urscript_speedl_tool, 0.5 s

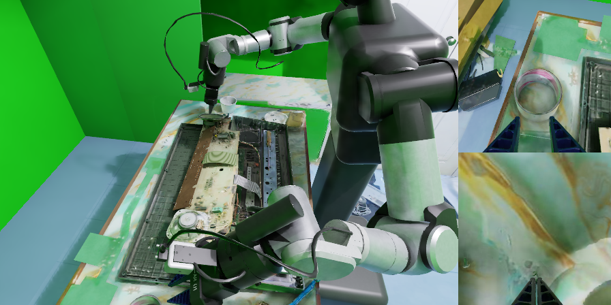R -88 673 995, -22 98 1, 2 0 100, 4. L -109 534 185, -78 62 -8, -11 0 99, 27. Camera 702, 0 68 73, 100 0 0

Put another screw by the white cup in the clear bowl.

speedl(in_tool([-0.184, -0.023, -0.127, 0.02, -0.17, -0.13]), a=5) # right
rq_move(255) # right
speedl(in_tool([0.000, 0.000, 0.000, 0.00, 0.00, 0.00]), a=5) # left
rq_move(186) # left
